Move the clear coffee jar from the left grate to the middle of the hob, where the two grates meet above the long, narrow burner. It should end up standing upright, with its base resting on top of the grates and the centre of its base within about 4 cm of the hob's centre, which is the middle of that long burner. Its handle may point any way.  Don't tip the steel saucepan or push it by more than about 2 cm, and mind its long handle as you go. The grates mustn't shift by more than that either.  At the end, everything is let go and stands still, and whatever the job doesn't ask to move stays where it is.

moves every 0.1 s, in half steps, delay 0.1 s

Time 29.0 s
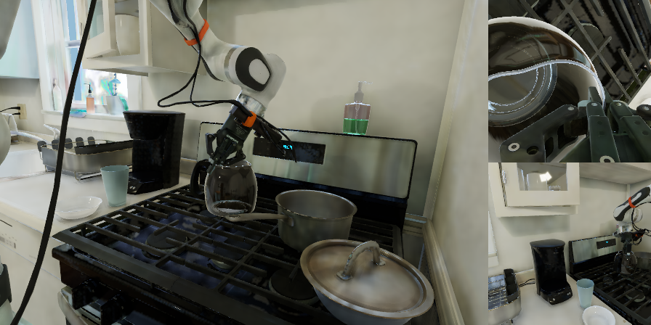C512 R477550432451586483419449471005e435446363

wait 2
R510500476500508500495
R518500453500514500495
R529502431500520500495
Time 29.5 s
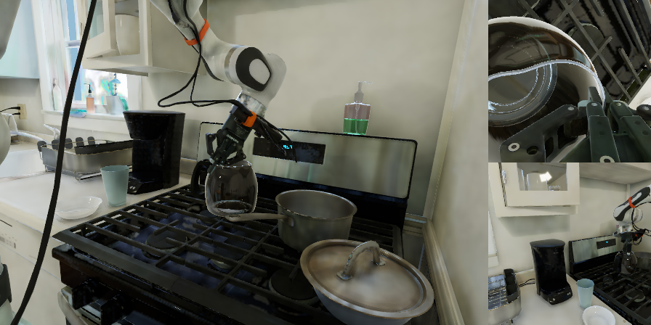C512 R478550431451586483419449472005e435446362

R528504421500520500495
R518502434503518499495
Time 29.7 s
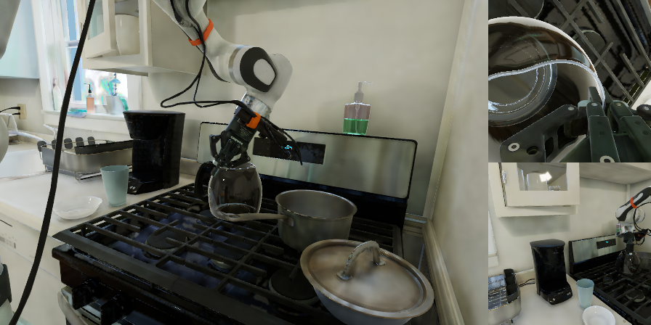C512 R481551427450585484418448476005e436445361

R508506447504514498495
R503512460505512499495
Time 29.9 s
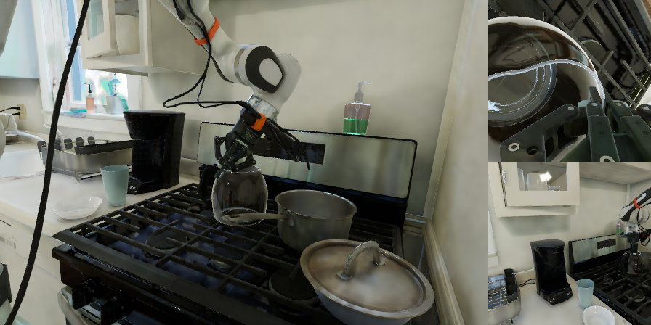C512 R484551421449585486417447481005e436445359

R499514467506510497495
R498516471506510497495
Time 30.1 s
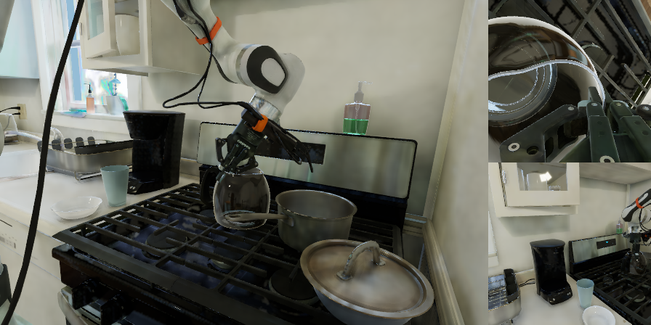C512 R485552419449585487417447483005e436444358

R499514474506510497495
R497508482506508497495
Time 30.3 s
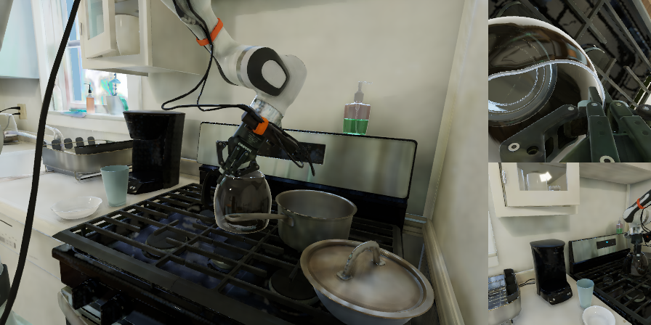C512 R485554417449585488416447485005e436444357

R495508488505506499495
R493510491505504499495
